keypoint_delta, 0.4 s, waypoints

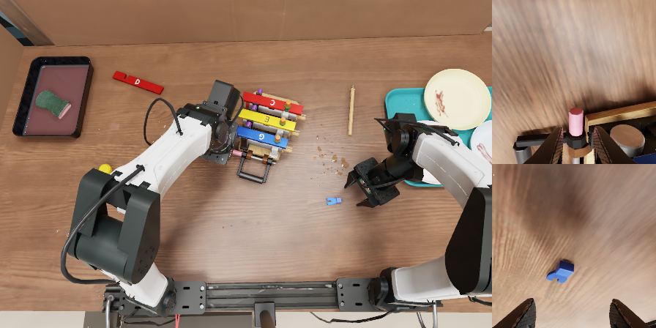R 251 737 171, -36 92 -19, 48 1 -88, 48. L -73 722 297, 7 97 22, 30 -23 93, 21. Camera 795, -2 95 32, 100 3 0

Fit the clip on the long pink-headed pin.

R508493493509499525469497520 L500500500500499500500500500
